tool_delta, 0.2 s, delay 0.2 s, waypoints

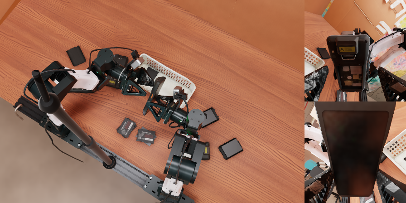R 7 1216 360, -86 1 52, 36 73 58, 70. L -14 1184 400, 86 0 -50, -36 -70 -61, 93. Camera 1394, 0 96 28, 100 0 0

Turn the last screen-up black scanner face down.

R504496500501500495479 L500500500500500500501
